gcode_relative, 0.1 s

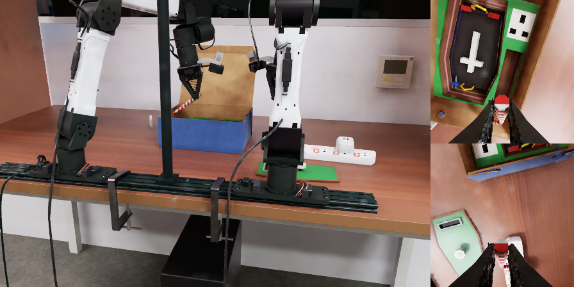R 299 -215 174, 9 16 -98, 96 -26 5, 11. L 318 24 163, 6 -18 -98, -98 -18 -2, 12. Camera -749 -257 367, 93 19 -31, 20 -98 1

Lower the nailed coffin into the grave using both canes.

T1 G91 G1 X0.0 Y0.0 Z0.0 A0.0 B0.0 C0.0 S0.0
T2 G91 G1 X0.0 Y-0.1 Z-1.4 A0.3 B0.0 C0.0 S0.0
